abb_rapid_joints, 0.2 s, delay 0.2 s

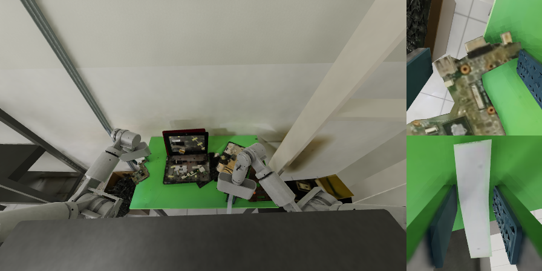R joints -71 95 60 -86 14 111 54, 280 -136 14, -16 5 -99, -34 -94 1, 26. L joints -116 -94 108 -73 1 91 -35, 527 385 17, 17 5 -98, 29 -96 0, 64. Torso joints 265. Base. Camera 60 0 772, 66 -1 -75, -3 -100 -1
T_ROB_R: MoveAbsJ [-71.2,94.8,59.6,-86.4,13.6,111.2,53.8], vmax, fine, tool0;
T_ROB_R: g_MoveTo 26.3;
T_ROB_L: MoveAbsJ [-115.8,-94.0,108.4,-73.3,1.2,90.6,-35.2], vmax, fine, tool0;
T_ROB_L: g_MoveTo 64.1;
Set_torso [265.5];
Set_base [0.0,0.0,0.0];

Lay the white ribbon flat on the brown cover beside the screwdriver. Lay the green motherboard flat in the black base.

T_ROB_R: g_MoveTo 19.0;
T_ROB_L: g_MoveTo 63.6;
Set_base [-0.2,0.3,0.0];
